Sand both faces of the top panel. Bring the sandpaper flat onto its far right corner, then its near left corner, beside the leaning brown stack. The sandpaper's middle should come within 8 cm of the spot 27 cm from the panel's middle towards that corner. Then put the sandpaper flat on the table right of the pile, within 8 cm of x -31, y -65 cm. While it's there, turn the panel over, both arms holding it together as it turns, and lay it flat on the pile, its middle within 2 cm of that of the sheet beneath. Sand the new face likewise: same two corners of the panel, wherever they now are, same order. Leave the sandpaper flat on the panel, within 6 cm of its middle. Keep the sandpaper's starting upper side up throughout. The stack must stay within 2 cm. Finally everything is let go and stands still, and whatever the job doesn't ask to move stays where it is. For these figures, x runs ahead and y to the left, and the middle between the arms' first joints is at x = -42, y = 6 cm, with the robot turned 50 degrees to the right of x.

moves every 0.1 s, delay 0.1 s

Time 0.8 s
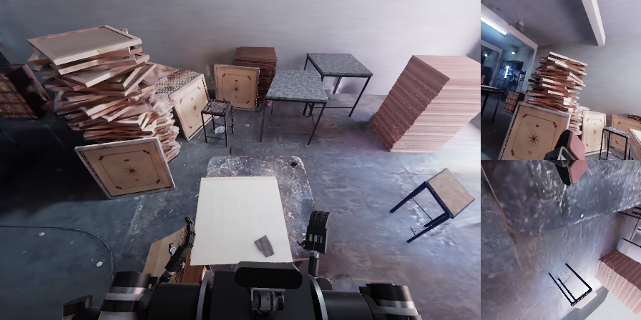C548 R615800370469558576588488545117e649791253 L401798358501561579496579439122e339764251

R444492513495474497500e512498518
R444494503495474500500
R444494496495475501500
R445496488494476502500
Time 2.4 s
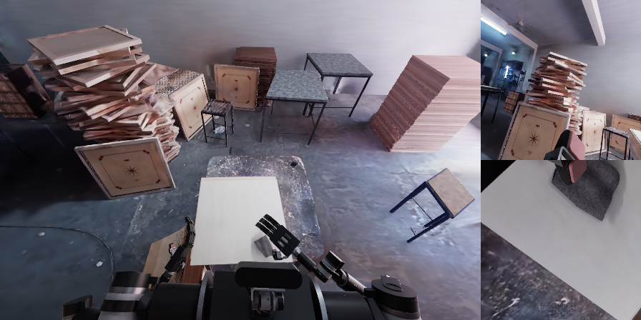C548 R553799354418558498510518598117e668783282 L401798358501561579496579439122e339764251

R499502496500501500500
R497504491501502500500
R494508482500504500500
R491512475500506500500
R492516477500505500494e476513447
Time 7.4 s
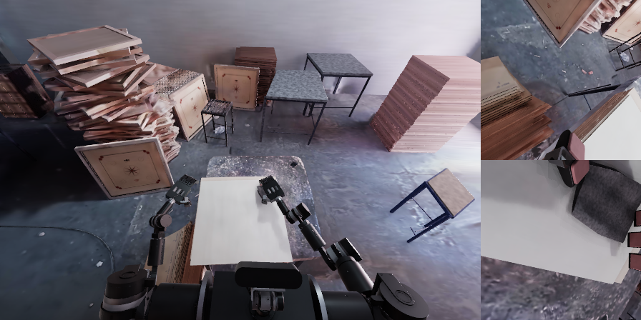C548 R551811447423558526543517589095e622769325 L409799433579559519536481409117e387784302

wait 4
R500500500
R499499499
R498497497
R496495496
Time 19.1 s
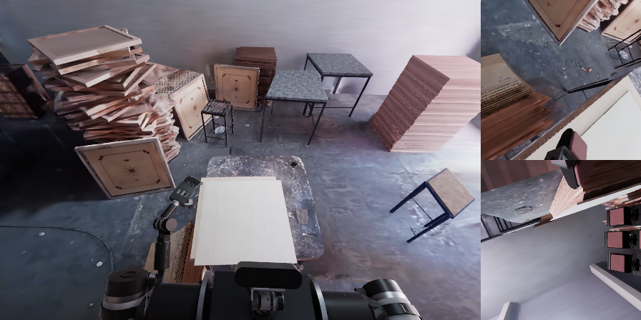C548 R589812316436549559474413542070e656776217 L419798429579559519536481409117e397786299

L517534518
L513526509
L509518503
L505512501
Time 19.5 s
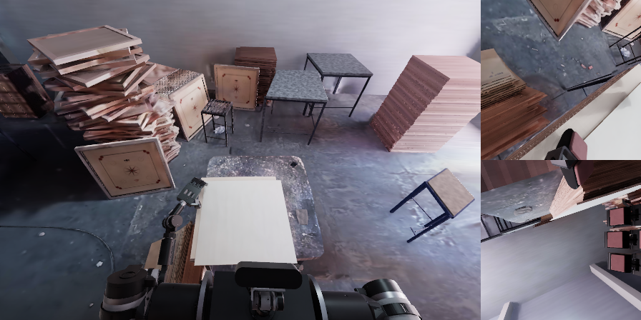C548 R589812316436549559474413542070e656776217 L425811435579559518536480409117e398786302

L502508500e494500499
L503504500e496500499
L505502500
L508500500
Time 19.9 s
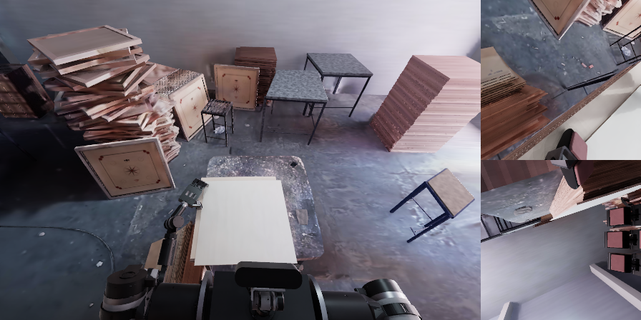C548 R589812316436549559474413542070e656776217 L426814435579559518536480409117e398786302

L509500500
L508500500
L505500500
L502500500
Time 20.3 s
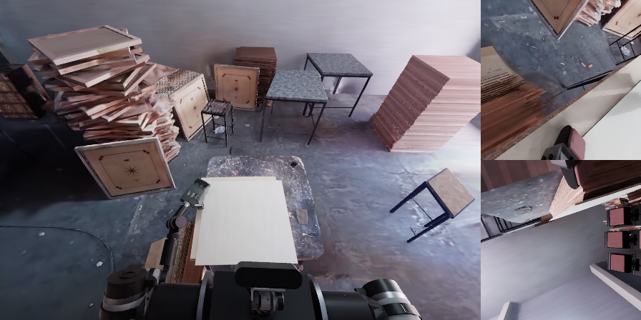C548 R589812316436549559474413542070e656776217 L429813436579559519536481409117e400786302

hold
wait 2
L503500499
L505500499
L510500499500501499500
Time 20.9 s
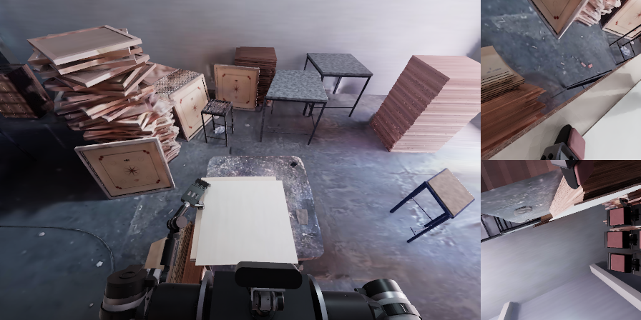C548 R589812316436549559474413542070e656776217 L430813435579559519536480409117e401786302

L515500499
L519500498
L521500497500501500500
L519500497
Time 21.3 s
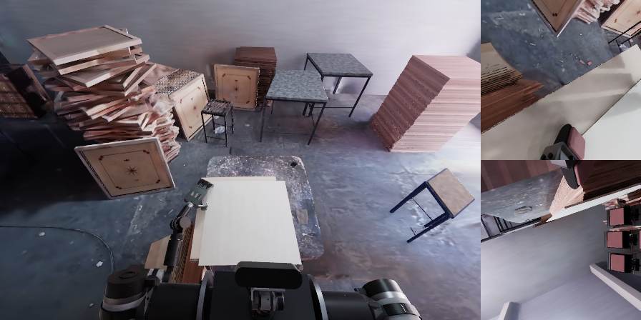C548 R589812316436549559474413542070e656776217 L437813435579558518535480408117e405786301

L517499497
L512499498
L506500499
L499499500
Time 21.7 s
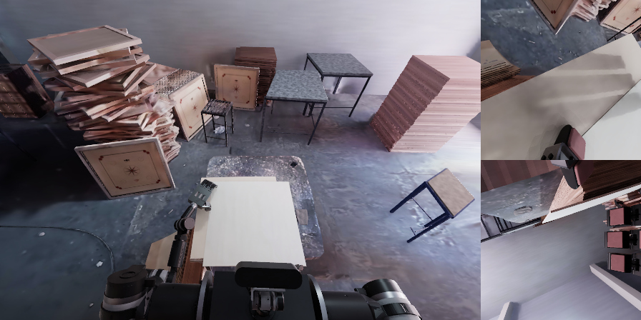C548 R589812316436549559474413542070e656776217 L443813433580558517534480408117e410786301

L496498500
L488490500
L481482499
L474470497
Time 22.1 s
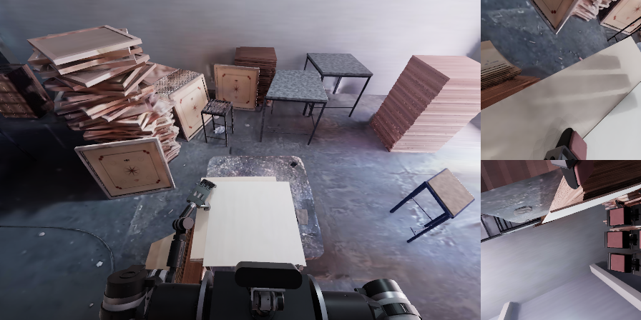C548 R589812316436549559474413542070e656776217 L440811433580558517534480408117e408786301

L469461495
L465459486
L464460477
L464465472
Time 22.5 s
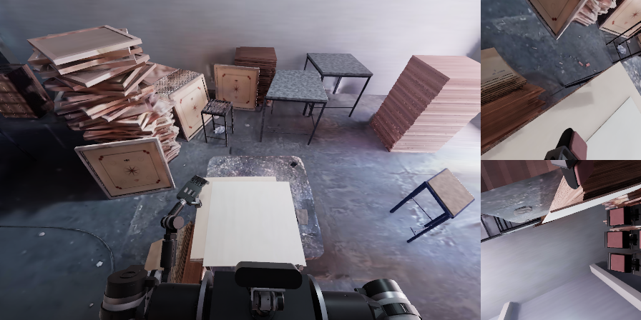C548 R589812316436549559474413542070e656776217 L427795428580557516534479408117e402786301

L464467471e468501487
L474476478e474500490
L482485486
L492493494
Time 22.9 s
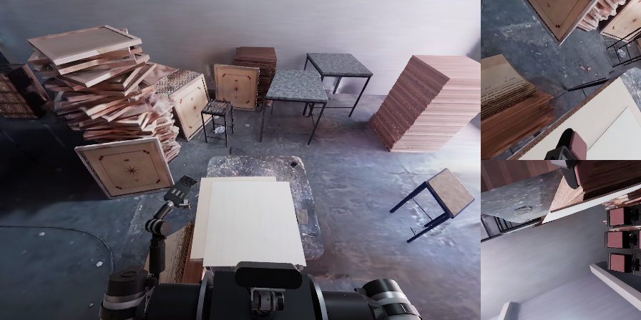C548 R589812316436549559474413542070e656776217 L414783418580558517534480408117e392786297

L498498499
hold
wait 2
R500500505 L506498499501501500500
R500500509 L512495499502502500500
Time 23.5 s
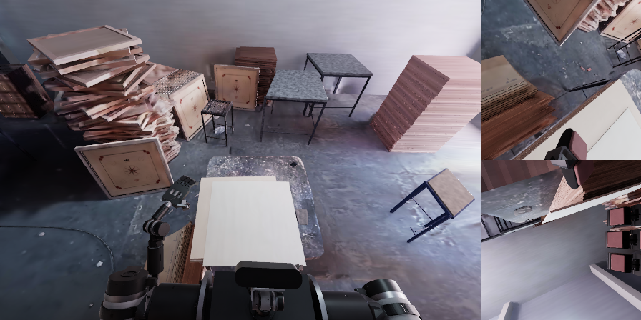C548 R589812316436549559474413542070e656776217 L414781417580558517534480408117e391786296

R499500519500501500500 L526490498503504500500
R498500527 L537486496504505500500
R498499531 L547481495505506499494
R498500533500501500500 L554478493506508499494
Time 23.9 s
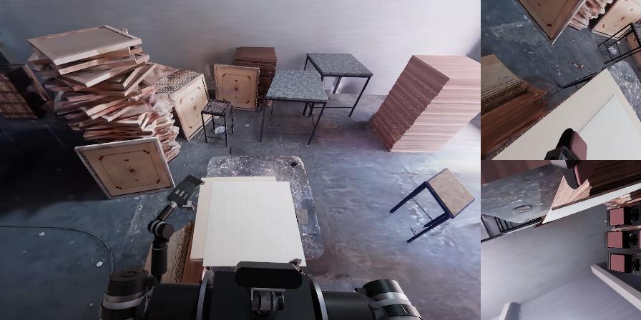C548 R589812325436549560474414543070e655779222 L426777416581557515528485405114e396787296

R498500530 L557477492507508499500
R498499527501501500500 L556477491507507499500
R499499519501501500493 L555476489507508499493
R499499512500501500493 L555476488507508499493e518500502
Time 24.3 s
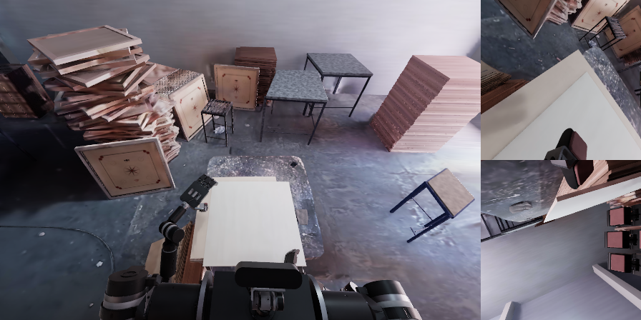C548 R588812337437548561475413543066e653783230 L450767411583554511517494402107e406788296

R500499505500500500487 L555476487507507499500
R500497502500500500487 L554475486507508499500
R500497501500500500487 L554474484507508498494
R500498500500500500487 L553474483508507498494
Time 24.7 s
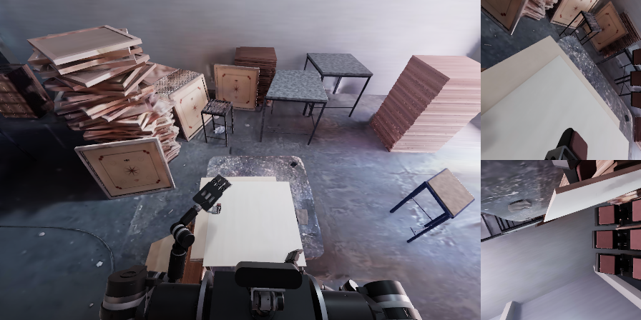C548 R588812339437549561475413543041e653784231 L473757405585552507505504400100e415788297

R500499500500500500487 L553475482508508499500
R500498500500500500487 L553475481507508499500
R501499500500500500494 L552474479508507499493
R501500500500500500488 L551473478509507498493
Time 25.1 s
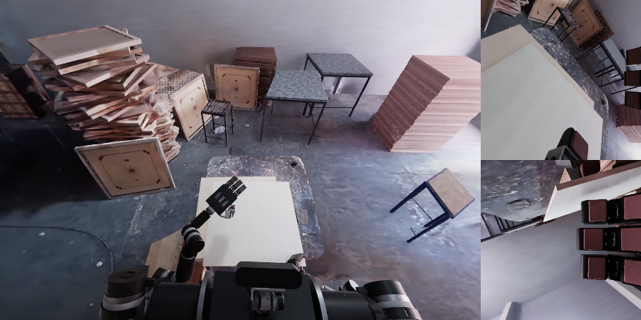C548 R588811339437549561475413543013e653784231 L495746397587549503494516401093e424786296

R500496500500500501505 L550473477508508498500
R500492500499499501500 L550474476508508499500
R500484500498498503505 L549474475509507499493
R501476501498498505500 L549474473509507499493e512495506
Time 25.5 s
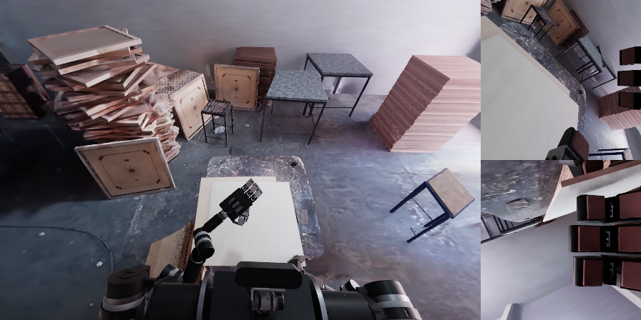C548 R588808339436548559476414544004e654783230 L516734386588547500484529406086e432784296

R501467502497497506500 L548473471510507499500e510495509
R500459502496496508500 L547473471511507499500
R500451505496495510500 L546474470511507499488
R501445508495495510500 L546474469511507499493
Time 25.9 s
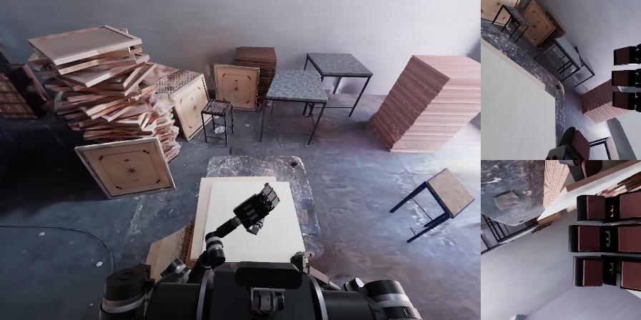C548 R588793340427544553483414548005e658781229 L536723373589545498476543413076e438782299

R501442511495495511500 L540477472509506499500
R500442512495494511500 L534480475508505499496
R500443516495494511500 L523486482506503500494
R500443518496495511500 L514491488504502500500
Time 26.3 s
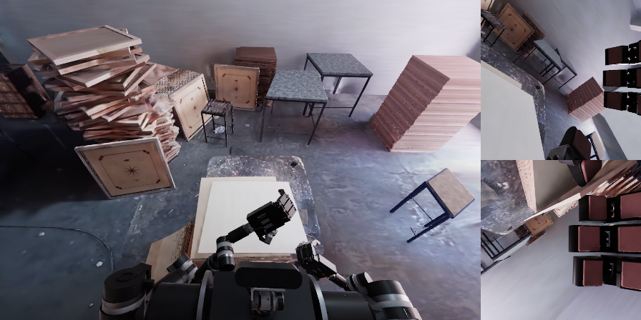C548 R588769345416534542494417555005e663780232 L552714362590544497470555422070e443779301

R499444521496495511500 L506495495e498498507
R499445522495494512500 L501499499e496499507
R500445525495494512500
R500446527495495511500
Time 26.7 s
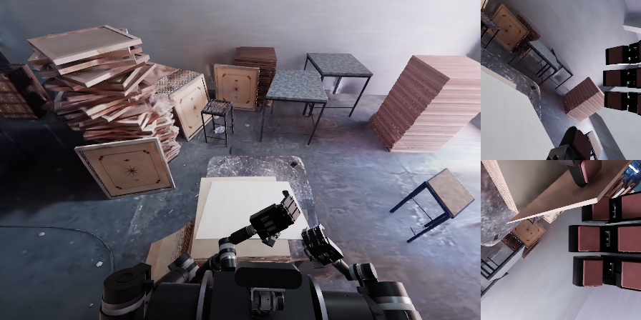C548 R588745355408521532503421561005e664783243 L554712360590544496469557424070e444778303

R499449529496495511500
R499451530496495511500
R499459527496495509500
R499466522497496507500
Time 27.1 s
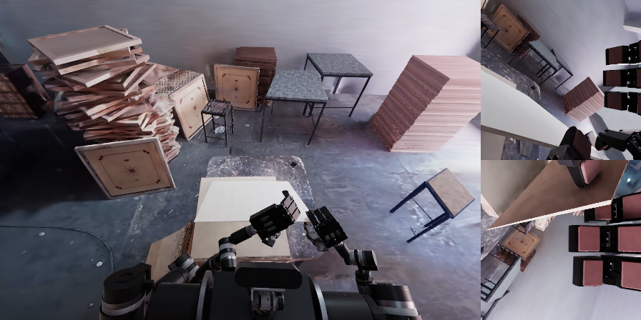C548 R588725367403508524511427568005e664785260 L554712360590544496469557424070e444778303

R499478516498498505500
R499487509500499503500 Le496499506
R500495504 Le496499506
hold
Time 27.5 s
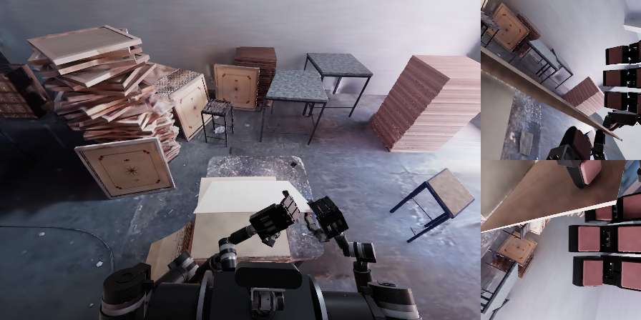C548 R588717373402502521514430570005e663785270 L554712360590544496469557424070e443778304

hold
hold
hold
hold
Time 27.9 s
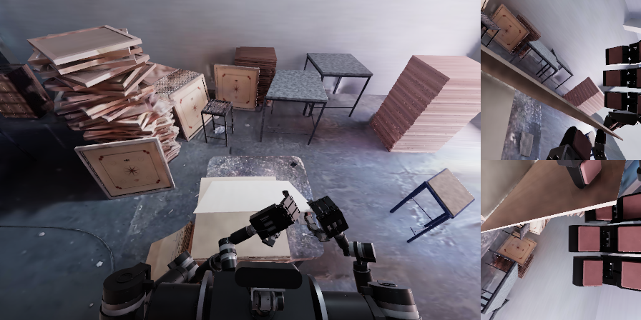C548 R588716373402502521514430570005e663785270 L554712360590544496469557424070e443778305

hold
hold
L500502503
L499505506
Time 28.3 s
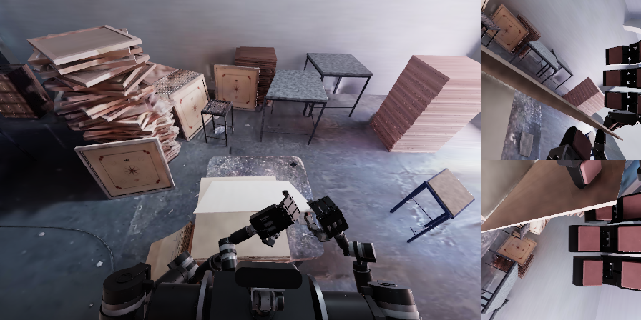C548 R588717373402502521514430570005e663785270 L554712360590544497469557424070e442778305

L498510513
L497514519500499501500
L496515520
L497515519
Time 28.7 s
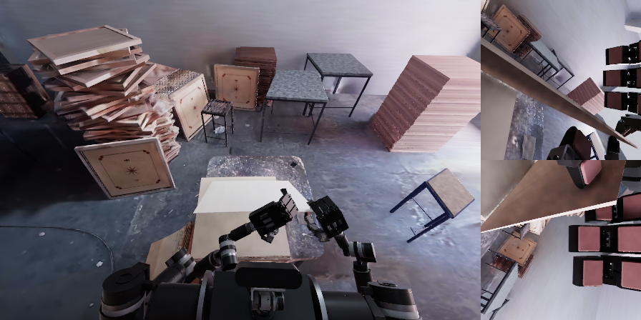C548 R588717373402502521514430570005e663785270 L553717366589545497469556423070e438778309

L498510514500499500493
L498504509500499500493
L499499505500500500487
L500496504500500500487
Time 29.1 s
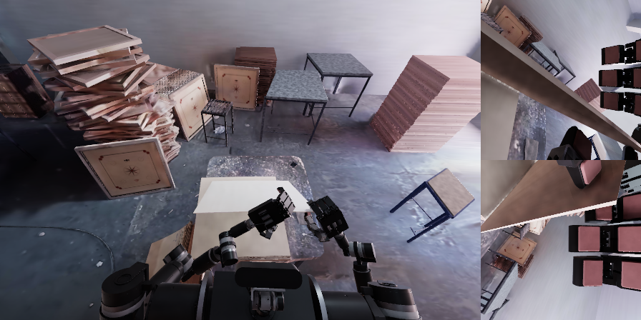C548 R588717373402502521514430570005e663785270 L553720371589545498470557423055e435777313

L500495504500500500487
L500496503500500500487e498496508
L500497502500500500487
L499498502501500501487
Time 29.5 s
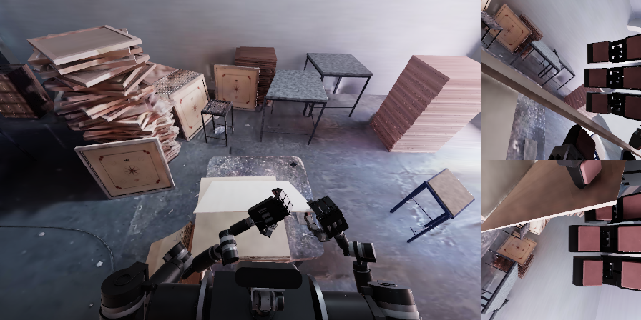C548 R588716373402502521514430570005e663785270 L553718372590545497470556423025e434776315

L500499501500500500495
L500499501500500500488
L500500500500500500506
hold
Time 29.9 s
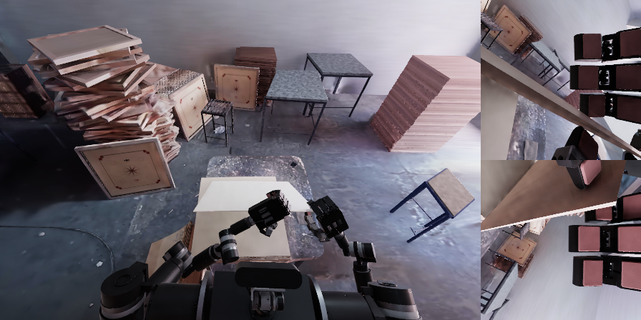C548 R588716373402502521514430570005e663785270 L553718373589545497469556423007e434775316

hold
hold
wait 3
R498497501499500501500 L498497501
R497494501499500502500 L497494502499501499500
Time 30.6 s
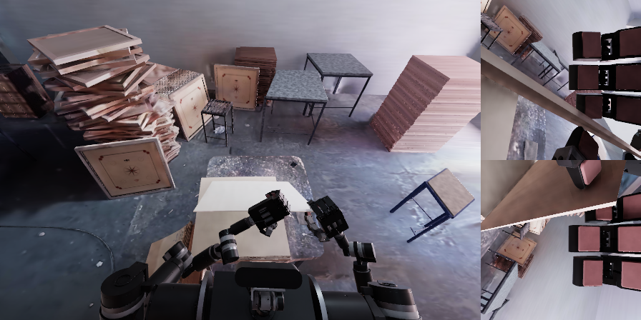C548 R588716373402501521514430570005e662786271 L553718373589545498470556423005e434775317

R493486501499499504505 L493488503497502498500
R489480502498499506505 L489482505496503498500
R484473503496498507500 L483475508494504498500
R479469504494497508500 L479470509493504497500
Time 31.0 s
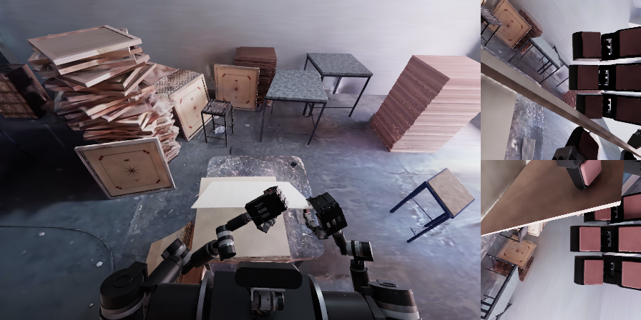C548 R584710374402495519518434573008e659786275 L549712375590543492468552421005e432773321

R475465504492497507500 L475467509493504496500
R472463504491497505500 L473466510492505496500
R471463504491497503500 L472466511492505497500
R470465504490498502500 L472467510492504498500
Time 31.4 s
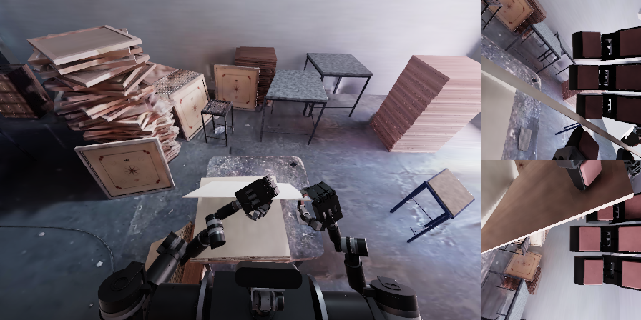C548 R573696377402488516521446582008e656783290 L538699379591537480464544418005e428766330

R470467504491499499500 L472469511491504498500
R470467504492499498500 L472470511491504498500
R470467505492500497500 L472471512491503499500
R470468506492500496500 L472472514490503500500
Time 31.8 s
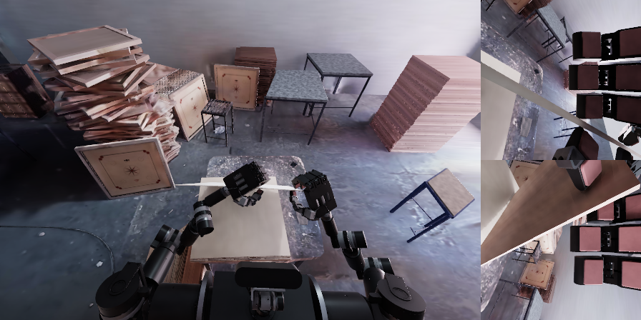C548 R561682381402490517520460589008e658768317 L527686384590531469460532414005e423757340

R471470506493500495500 L474474515489502501500
R472472507493500495500e462462539 L475474516489501501500
R474473509493500496500e455469529 L476475519489501502500
R475474510491499498500 L477476522488500504500
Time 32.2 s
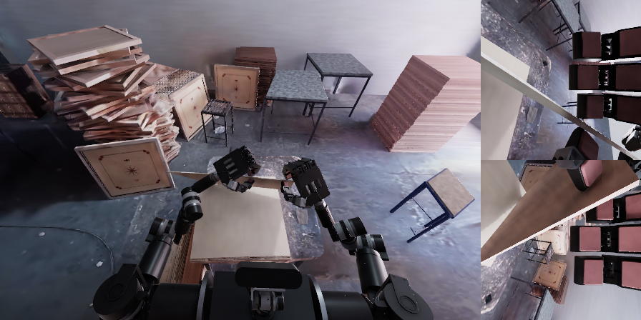C548 R550671385402500519519470594007e646750338 L516676391588527461456516412005e419744349

R478475514491499498500 L481477527487499504500
R480477516491498500500e428495499 L485478531487498504500
R485480519491499503500e435496493 L491481535484497505500
R488482520492499504500 L495483538483496505500
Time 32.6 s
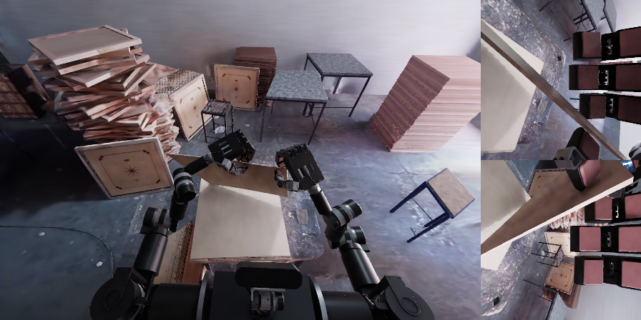C548 R542661393402504519518481597008e621744342 L509667403587524457457494410005e417726356

R493486519491499506500 L502487537481495505500
R497489517489499509500e460492490 L506491536478495504500
R504497514485499511500e464494488 L515497532477494503508
R509503509481499514500 L523502528477492503508
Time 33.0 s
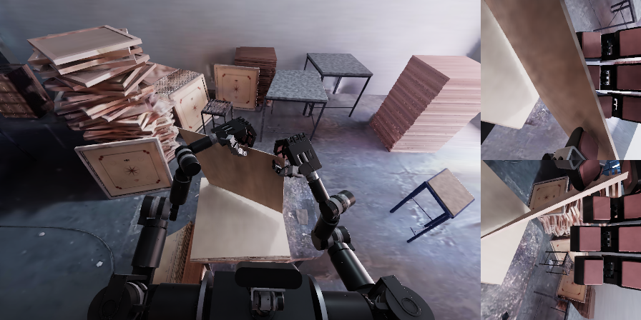C548 R541656401402496519519498598008e602741339 L511663419589516457465463414009e422704359

R518510504480504517500 L530508521484493504500
R522515499480507518500 L534512515491494504500
R525522493481508517500e488506490 L538518509496497502500
R527526489482509516500e500508495 L541522504
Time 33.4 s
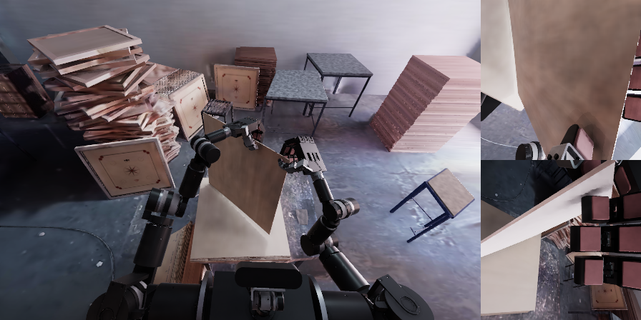C548 R549662402407478529521533592008e590741333 L524667427592512463476444421014e434690356

R531531486483507512500 L543527498501503501500
R529534481483504511500 L542530493503504500500
R526534481483501508500e514502507 L538529490503504500500e513519497
R522533481483498506500e526499516 L534530488502504501500
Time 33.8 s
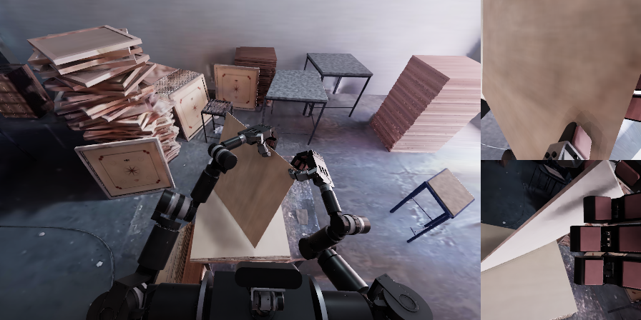C548 R561676395415470544519560578008e589744331 L542678426591513460473446420013e444694353

R524532482485497503500 L529529488502503502500
R521531481487496502500 L527528487501503502500
R517528483488496501500e523502509 L523526488501502502500
R515526486490496500500e528502511 L520524489501502502500
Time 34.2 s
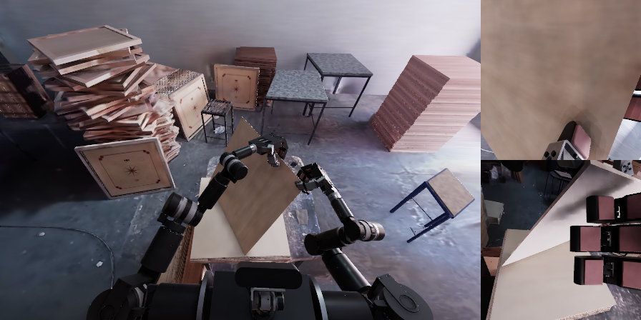C548 R569690386414476545512577563008e597744335 L554690420588516456470447420013e449700351

R514521490492497499500 L516520492501502502500
R511518491493497499500 L514517493501502502500
R508513493495498499500 L510513495e499502501
R506510495496499500500e515501504 L508510497e497501503
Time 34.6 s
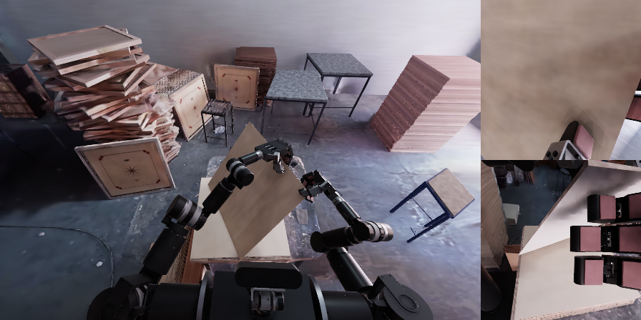C548 R574699381411482543510584554008e605744338 L561697417587519454469448420013e452704349

R504506497497499500500e516501504 L504507500
R503505499 L502504499500501501500
R501502500 L501502500
hold
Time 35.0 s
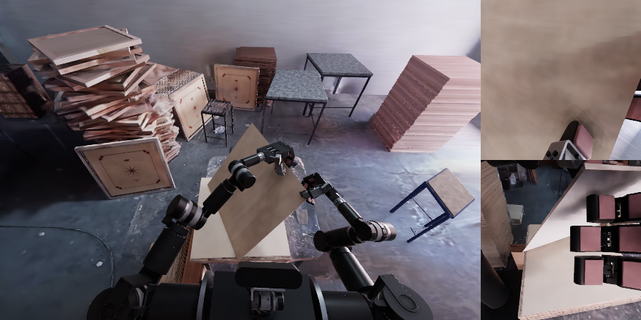C548 R575701380411484543509585551008e609745338 L562700416586520453469448421013e451704349

hold
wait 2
L500499500500500500510
L500499500500500500510
L500498499500500500521
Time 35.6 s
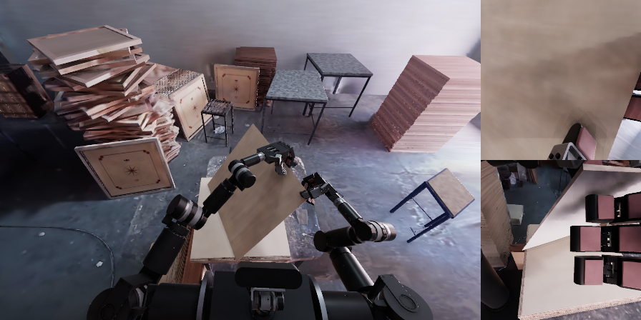C548 R575701380411484543509585551008e609745338 L562700416586520453469448421022e452704349

L500496499500500500518
Re507499503 L499495500500500500530
Re508499503 L499495500500500500524
L499494500500500500533e494494504
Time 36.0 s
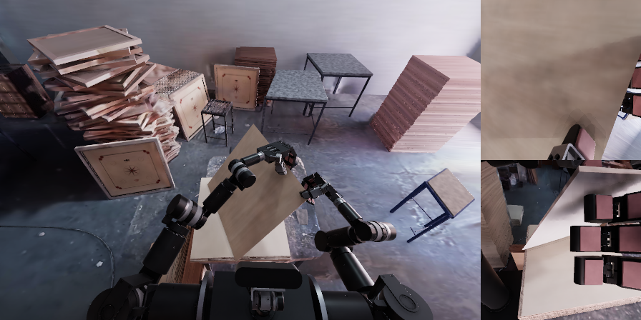C548 R575701380411484543509585551008e610745339 L562699416586520453469448420062e451703349

L499494500500500500524e493494505
R502504498498499500500 L489490503502500500523
R504508496496498499500 L481486504502500499515
R509518493493497498500 L465483508502499497508
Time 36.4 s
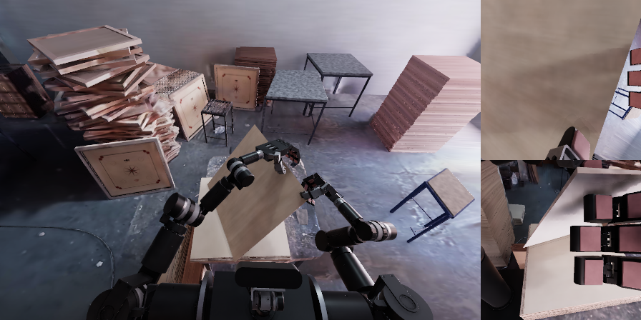C548 R576703379410485542509586550008e612745339 L559695416586521453469449420104e447702352

R514526490490495497500 L452479511503498497500
R519536487488495495500 L441485518504497497500
R522544485487495494500 L436491521505497496500
R522549484488495494500 L433504524505496496493e446526509
